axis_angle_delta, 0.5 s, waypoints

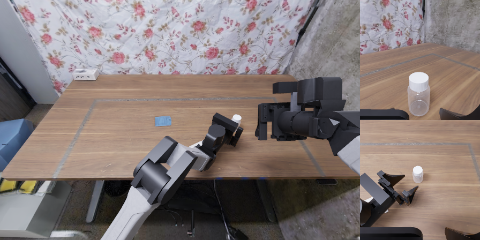R 333 -248 217, 72 -1 -69, 1 -100 2, 74. L 502 -202 43, 77 -64 -4, -64 -77 -1, 74. Camera 11 43 627, 69 -3 -73, -3 -100 1

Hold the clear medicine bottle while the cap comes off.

right position: 0.0 0.0 0.0
left position: 3.7 -3.5 -3.0; rotation: 0.57 0.79 0.22 2.3
